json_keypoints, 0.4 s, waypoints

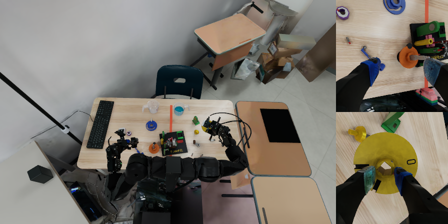R 359 -262 159, 53 23 -81, 82 -39 42, 24. L 221 242 211, 57 -34 -75, -1 -91 41, 55. Camera -172 31 1268, 50 0 -87, 3 -100 2
{"right": {"points": [295.3, -290.1, 256.8, 341.2, -253.3, 150.0, 377.0, -270.5, 168.3]}, "left": {"points": [152.6, 283.5, 300.7, 220.8, 208.1, 226.6, 221.5, 276.9, 195.6]}}

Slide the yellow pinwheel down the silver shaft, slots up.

{"right": {"points": [235.5, -214.8, 318.9, 249.0, -173.4, 206.6, 266.4, -183.2, 206.9]}, "left": {"points": [152.6, 283.5, 300.7, 220.8, 207.9, 226.7, 221.5, 276.9, 195.6]}}
